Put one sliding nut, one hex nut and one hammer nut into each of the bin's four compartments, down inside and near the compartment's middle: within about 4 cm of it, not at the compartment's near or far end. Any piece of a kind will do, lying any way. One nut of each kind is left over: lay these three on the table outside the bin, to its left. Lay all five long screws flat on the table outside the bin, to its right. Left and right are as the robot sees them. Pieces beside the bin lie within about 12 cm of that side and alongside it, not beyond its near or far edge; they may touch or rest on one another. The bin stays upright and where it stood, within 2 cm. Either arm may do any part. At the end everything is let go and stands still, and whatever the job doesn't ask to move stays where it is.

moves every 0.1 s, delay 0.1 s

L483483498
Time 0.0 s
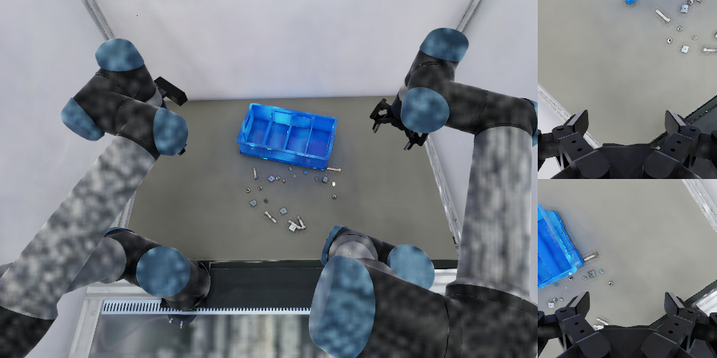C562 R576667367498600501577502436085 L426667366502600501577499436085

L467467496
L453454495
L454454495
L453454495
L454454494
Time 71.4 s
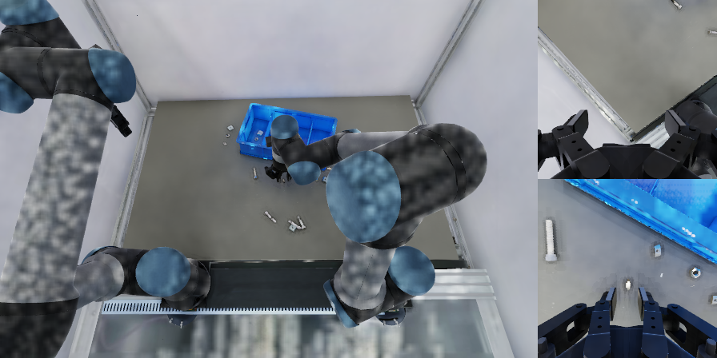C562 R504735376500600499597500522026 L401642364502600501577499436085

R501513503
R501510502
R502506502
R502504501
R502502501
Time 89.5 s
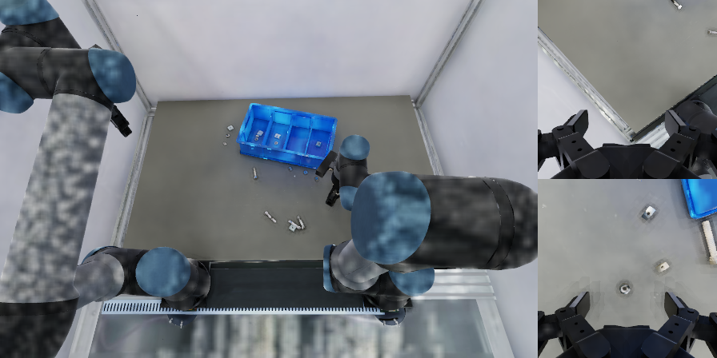C562 R550739360500600500558500582085 L401642364502600501577499436085

R496505500
R497505500
R498505500
R498505499
R498505498
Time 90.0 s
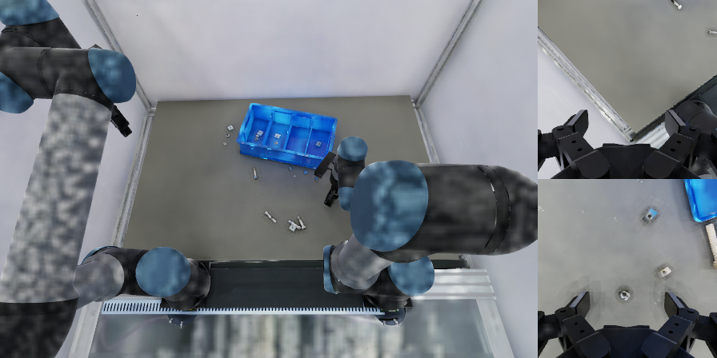C562 R550740361500600500558500582085 L401642364502600501577499436085

R498504498
R498504499
R498503499
R498503499
R498503498
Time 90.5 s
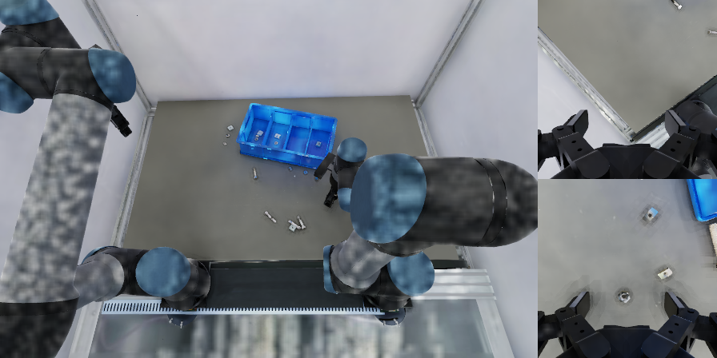C562 R550742361500600500558500582085 L401642364502600501577499436085

R498504498
R498504498
R498504498
R498504498
R498503498
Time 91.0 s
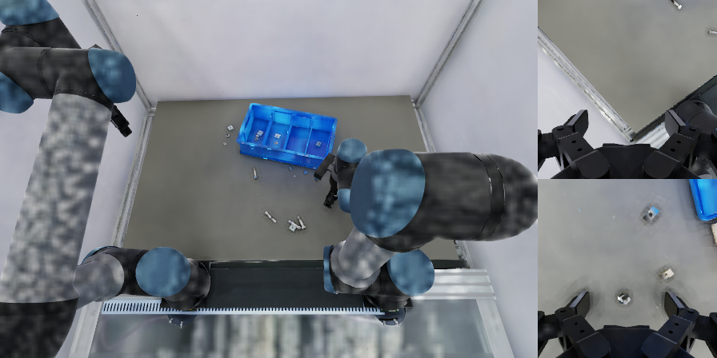C562 R550743361500600500558500582085 L401642364502600501577499436085

R498503499
R498503498
R498503498
R498502498
R498502498
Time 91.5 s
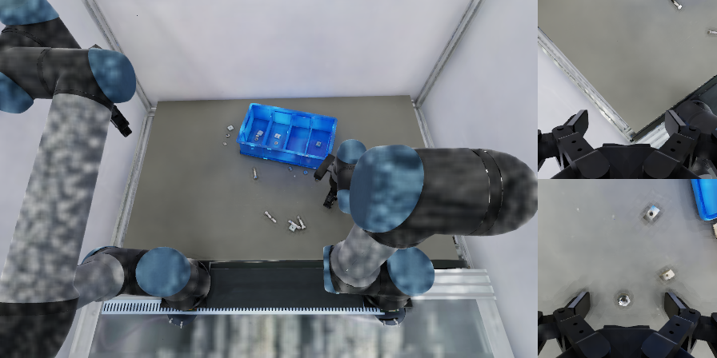C562 R550744361500600500558500582085 L401642364502600501577499436085

R498502498
R498502498
R498501498
R498501498
R498501498
R498501498
R498492498
R498483498
R498484498500499500460
R498493499500499500460
R498500500500500500460
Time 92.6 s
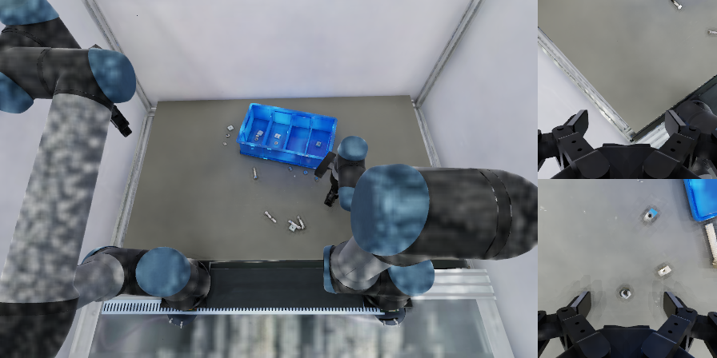C562 R550740360500600500558500582067 L401642364502600501577499436085

R498500500500500500460
R498500500500500500460
R498500500500499500460
R498500500500499500474
R499500500500500500488
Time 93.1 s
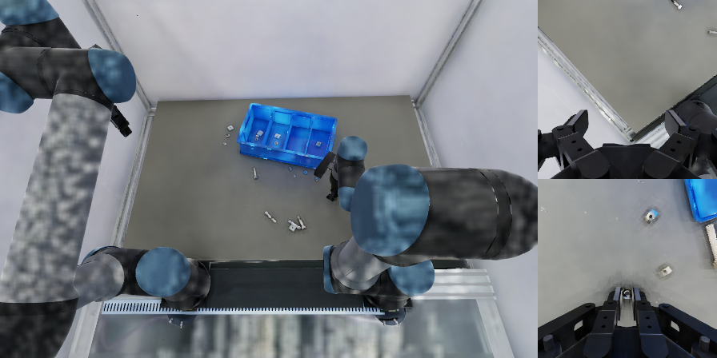C562 R550740360500600500557500582013 L401642364502600501577499436085

R499500500500500500488
R500500500500500500488
hold
hold
hold
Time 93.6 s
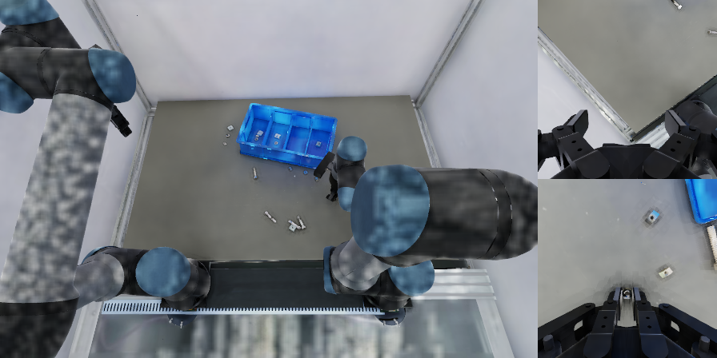C562 R549740360500600500557500582013 L401642364502600501577499436085

hold
R500481500
R500462500
R497447512501498500490
R494448523501495500490
R490454541500493500490
R487460550500493500490
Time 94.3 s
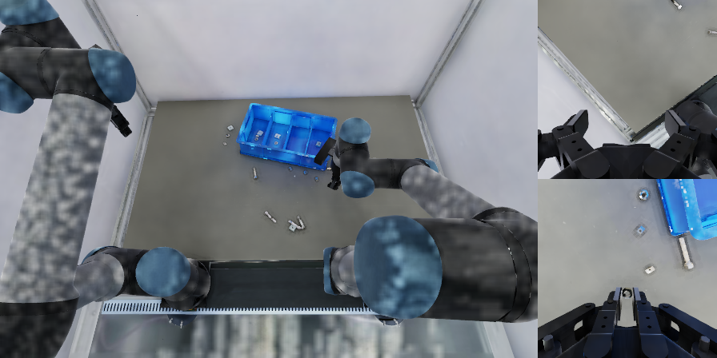C562 R548720367500600500553500585013 L401642364502600501577499436085

R485464557500493500490
R485465556500493500490
R485465556500492500490
R485465556500493500490
R490478536500495500490
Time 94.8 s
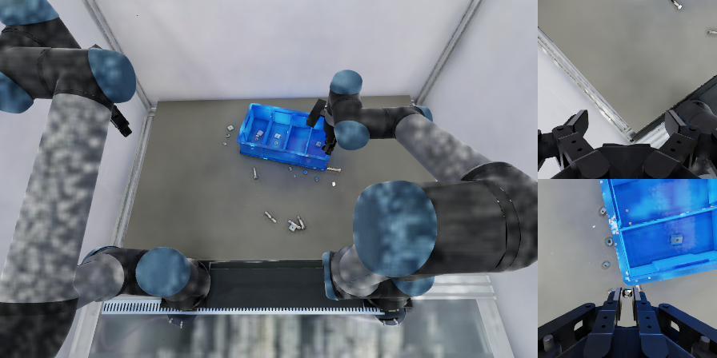C562 R542706390500600500545500589013 L401642364502600501577499436085

R495490515
hold
hold
hold
R498510505
R496533517
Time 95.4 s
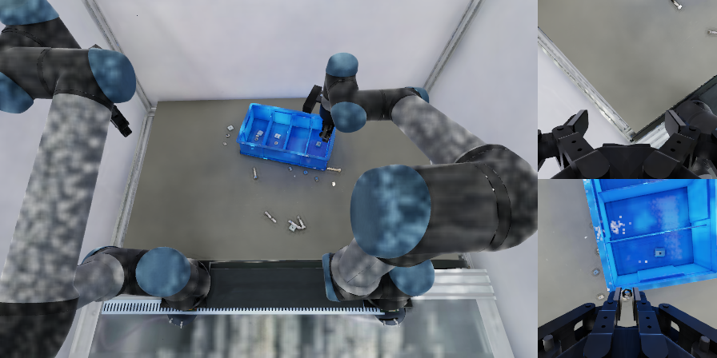C562 R540702397500600500542500591013 L401642364502600501577499436085

R493563529
R491584532
R491585526
R493563515
R496532506
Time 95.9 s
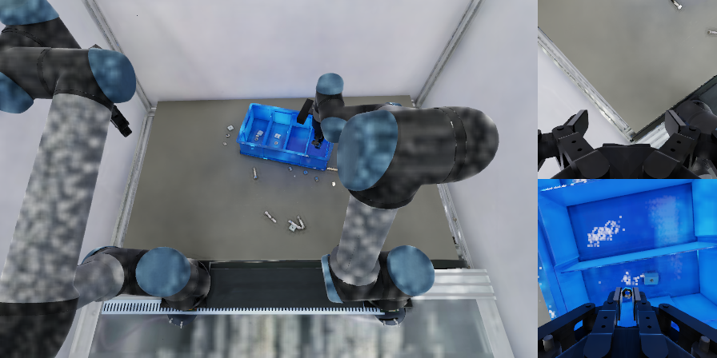C562 R537730408500600500542500591013 L401642364502600501577499436085

R499509500
R500502499
hold
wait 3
R500500500500500500514
R500500499500500500507
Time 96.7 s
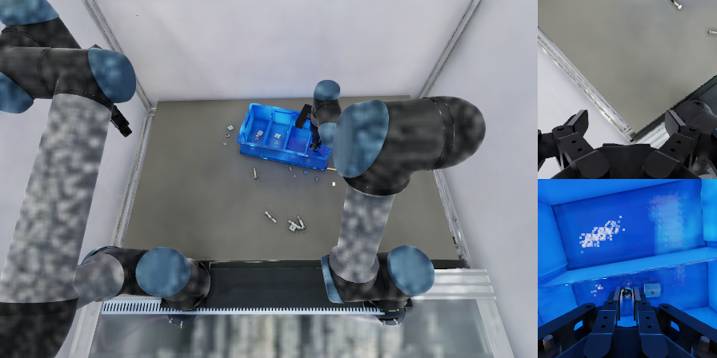C562 R537735409500600500542500591013 L401642364502600501577499436085

R500489499500500500507
R500478500
R500460501500500500505
R500450501500500500505
R506448496501495500500
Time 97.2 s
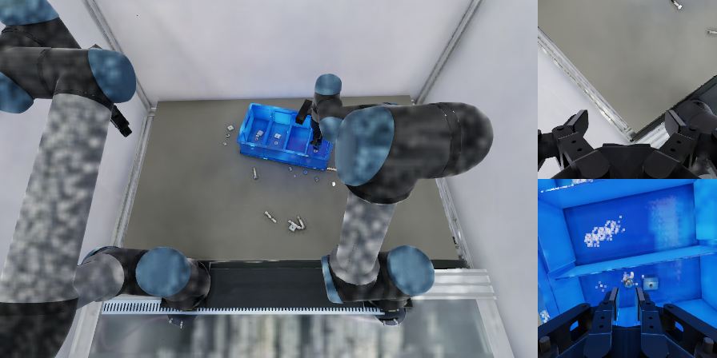C562 R537727409500600499542501591023 L401642364502600501577499436085

R513452490501490500500
R525461481501486500500
R532465475500487500500
R525480481500492500500
R512490492500497500500
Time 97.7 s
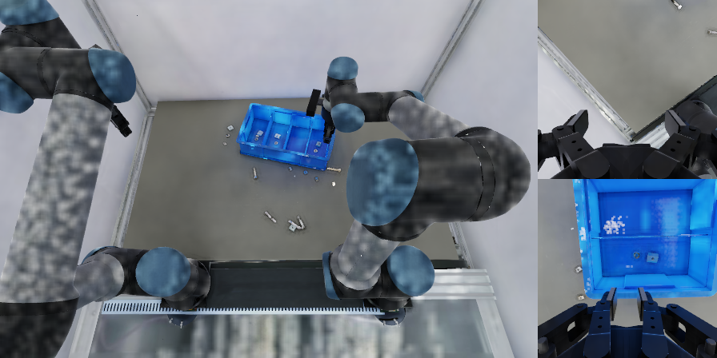C562 R544709402500600499527500596025 L401642364502600501577499436085

R503499500
R503499500
R502499500
R502499501
R502499501
R502499501
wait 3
R506508497
R521528489
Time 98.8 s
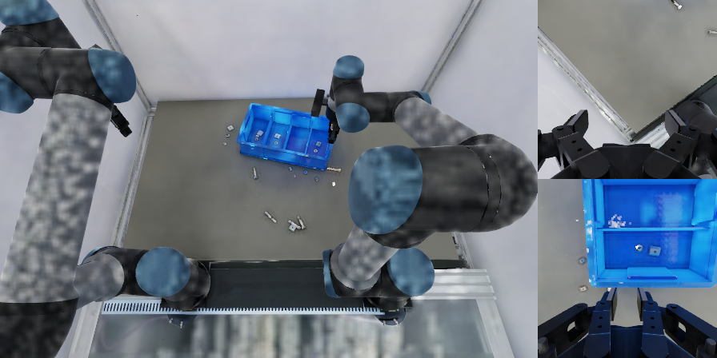C562 R546708401500600499526501597025 L401642364502600501577499436085

R538551475
R547564463
R542560458
R528543467
R512521482
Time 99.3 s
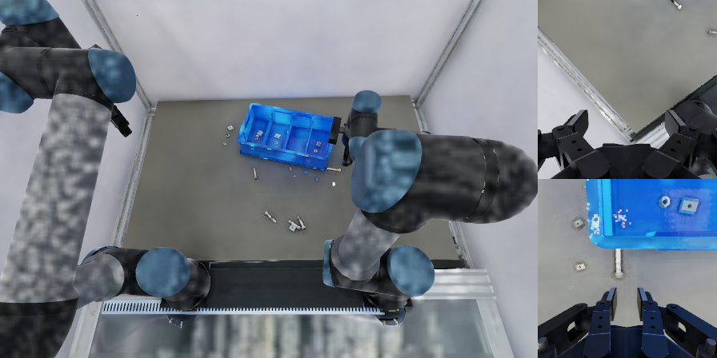C562 R563731387500600500526500596025 L401642364502600501577499436085

R503507495
R500502499
R500502499
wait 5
R495501501
R490502502
R486503503
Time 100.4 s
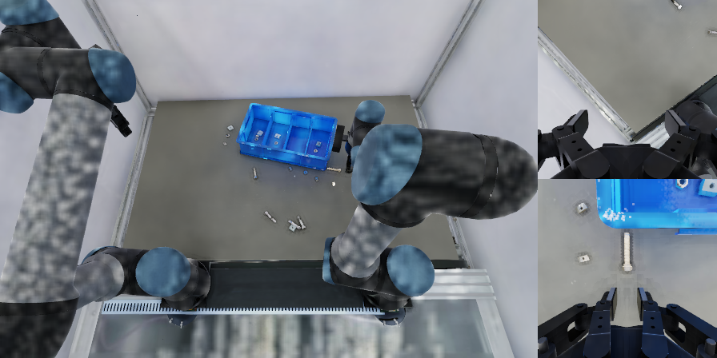C562 R563733386500600499526501596025 L401642364502600501577499436085

R486503504
R486503504
R485502505
R485502505
R484502505
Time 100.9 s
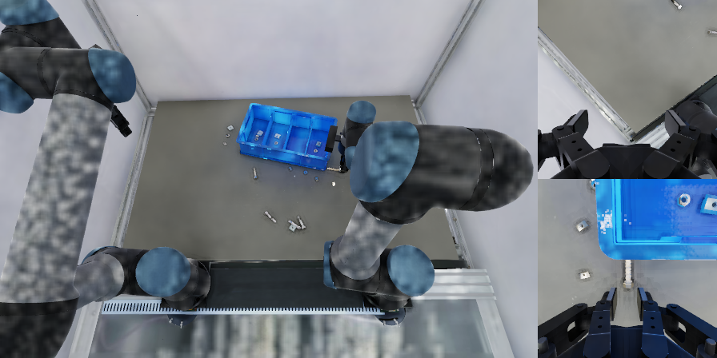C562 R558734387500600499527501596025 L401642364502600501577499436085

R484502505
R484502505
R489506504
R494511502
R497512501
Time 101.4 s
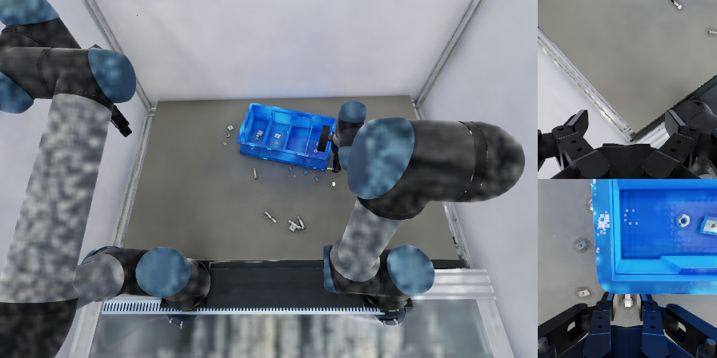C562 R553736388500600499527501596025 L401642364502600501577499436085

R497509500
R497505500
R497503499
R497501499
R497500499
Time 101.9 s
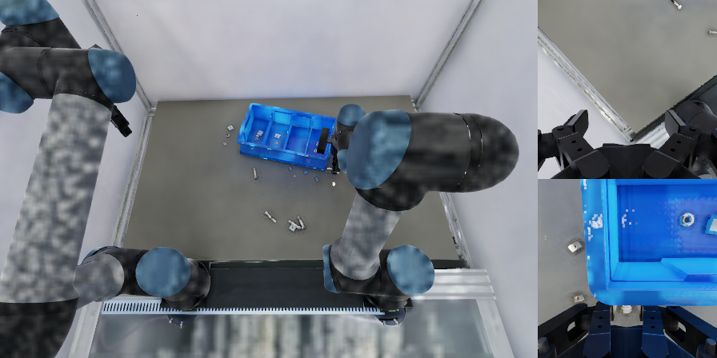C562 R553740389500600500527500596025 L401642364502600501577499436085

R497500500500499500475
R497499500500499500475
R498499500500499500478
R499499500500500500493
R501489500501500500493
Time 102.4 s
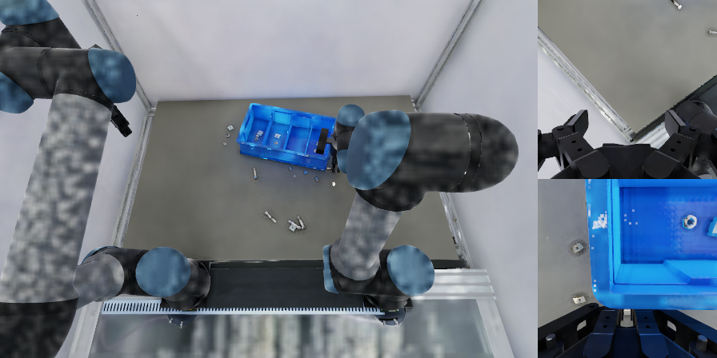C562 R552740388500600499526501597007 L401642364502600501577499436085

R503478500501500500493
R506461499
R508453499
R514455514
R519464529
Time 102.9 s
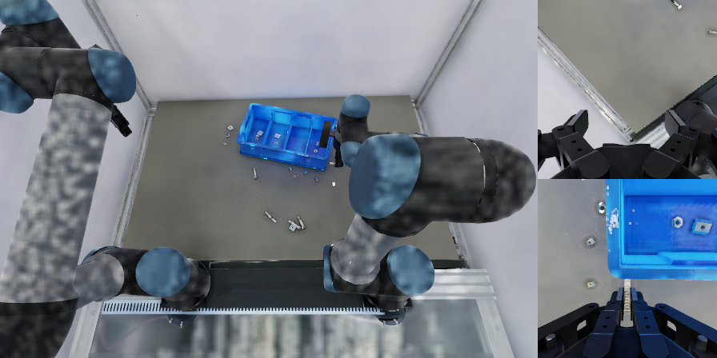C562 R554727388500600500525500597007 L401642364502600501577499436085

R516480527
R509491512
R503500501
R503500501
R503500501
R502499500
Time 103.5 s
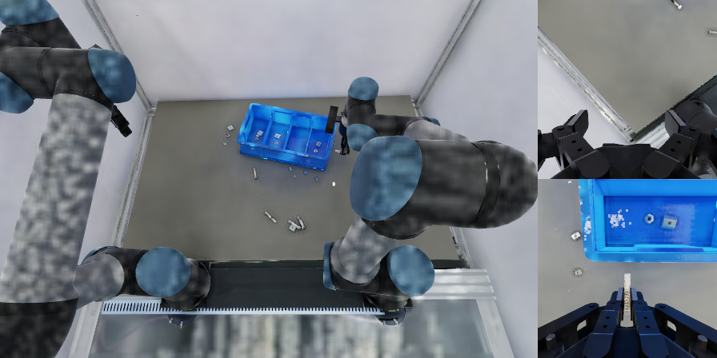C562 R558720395500600500526500597007 L401642364502600501577499436085

hold
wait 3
R504504509
R514515531
R527531558
R537545572
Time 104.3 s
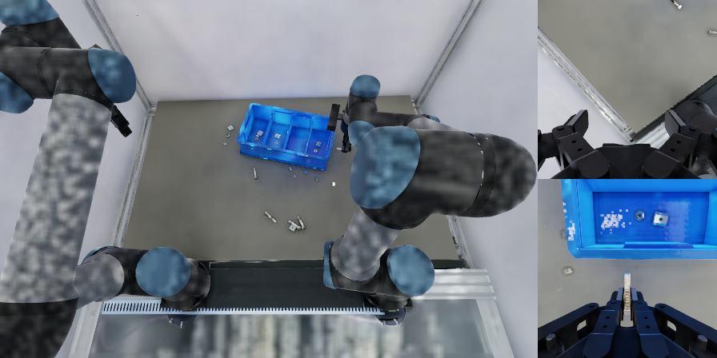C562 R562724404500600500526500597007 L401642364502600501577499436085

R538549568
R529539547
R514521523
R504507506
hold
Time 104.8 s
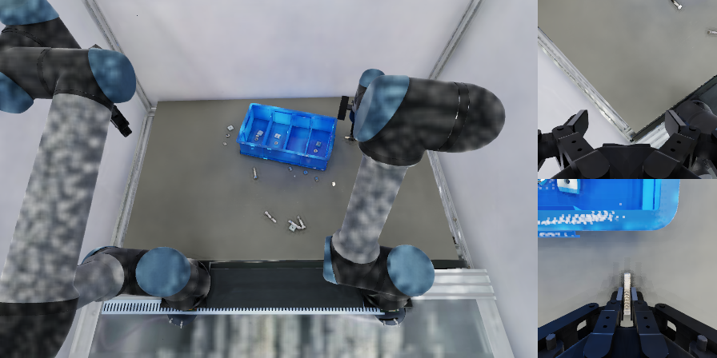C562 R573738423500600500526500597007 L401642364502600501577499436085

hold
hold
R499501500500500500514
R499500500500500500509
R500490500499500500509
R500480499
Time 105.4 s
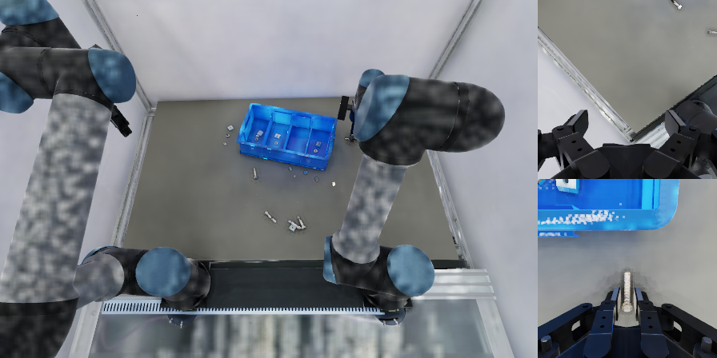C562 R573738423500600500526500597017 L401642364502600501577499436085

R489470488500505500508
R477466477501511500508
R468464468501515500507
R467464467500515500500
R468465466500515500500
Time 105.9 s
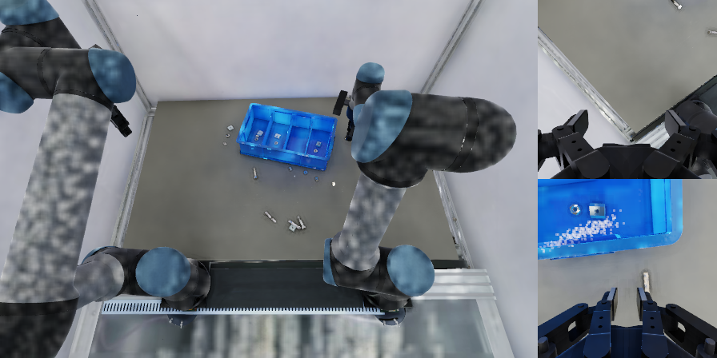C562 R566725415500600500538500592024 L401642364502600501577499436085

R467464466500515500500
R467464466500515500500
R466465466500514500500
R466465465500514500500
R466465465500514500500
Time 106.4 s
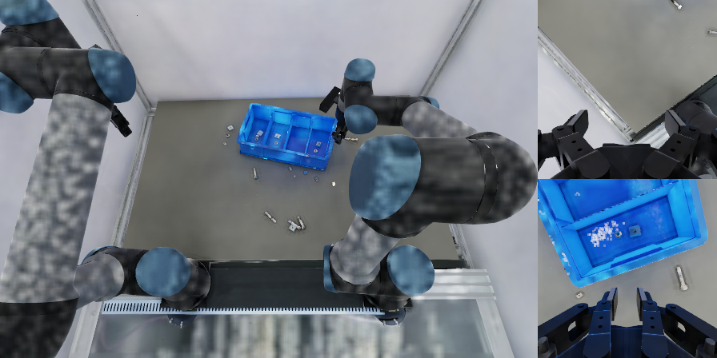C562 R553710401500600500559500581024 L401642364502600501577499436085

R478478476500509500500
R489490488500504500500
R498500497
R498499498
R498499498
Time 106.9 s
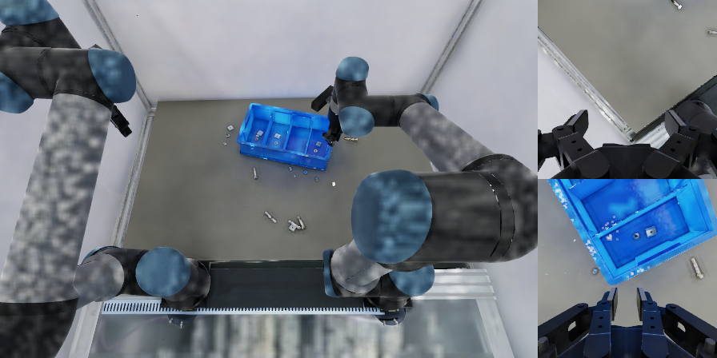C562 R546703394500600500567500574024 L401642364502600501577499436085

R498499498
R498500499
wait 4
R492504496
R471514486
R442528469
R419540449
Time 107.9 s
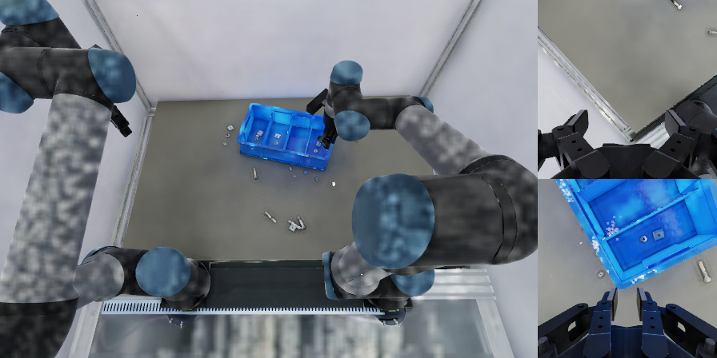C562 R540706391500600500567500574024 L401642364502600501577499436085

R409547430
R412549414
R423548405
R441542406
R460533421
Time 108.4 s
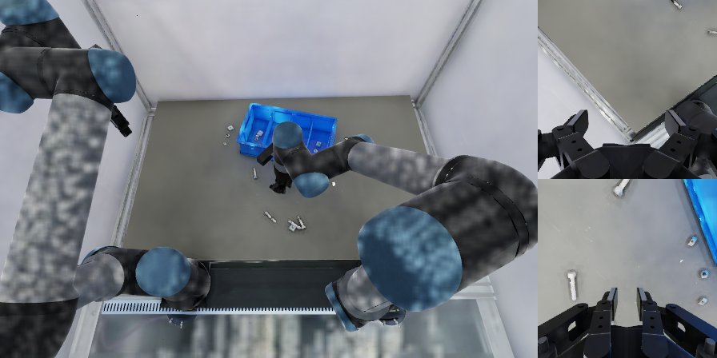C562 R503725356500600500567500574024 L401642364502600501577499436085

R478521447
R491510476
R498503494
hold
hold
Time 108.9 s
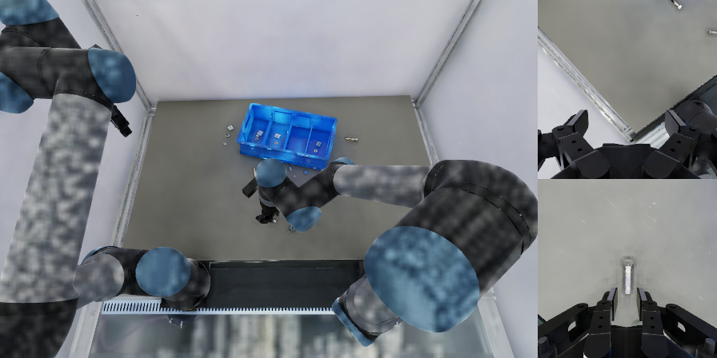C562 R495732339500600500567500574024 L401642364502600501577499436085

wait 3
R497502503
R495505506
R492507508
R492508507
R494510505
R497513502
R499512501
